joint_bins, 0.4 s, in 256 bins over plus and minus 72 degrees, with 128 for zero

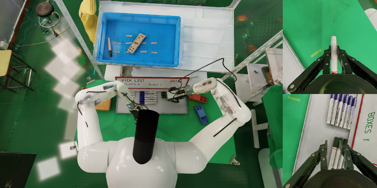R joints 113 -38 -96 69 -62 -64 -9, 408 -199 100, 8 46 -89, 95 23 21, 32. L joints -104 71 94 -74 68 72 -18, 198 -37 59, -42 -40 -81, -83 53 16, 16. Camera 32 10 1247, 33 -1 -94, 1 -100 1

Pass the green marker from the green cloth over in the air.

99 146 155 129 166 126 53 89 133 100 118 140 101 135 119 0
